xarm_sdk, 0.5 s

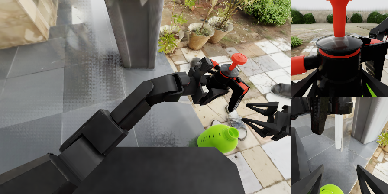R 393 -326 351, 51 82 -25, 85 -53 2, 59. L 461 -211 426, 13 -99 -2, -99 -13 0, 66. Base. Camera 218 25 756, 50 0 -86, 0 -100 0
right.set_servo_cartesian([392.7, -325.8, 350.6, 175.0, -75.2, 63.0])
right.set_gripper_position(499)
left.set_servo_cartesian([461.4, -211.1, 426.3, -171.8, -88.6, -90.7])
left.set_gripper_position(559)
base.move(0.0, 0.0, 0.0)

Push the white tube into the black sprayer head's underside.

right.set_servo_cartesian([392.6, -326.0, 349.8, 175.0, -75.1, 63.0])
right.set_gripper_position(506)
left.set_gripper_position(475)
base.move(-19.4, -15.9, -2.9)
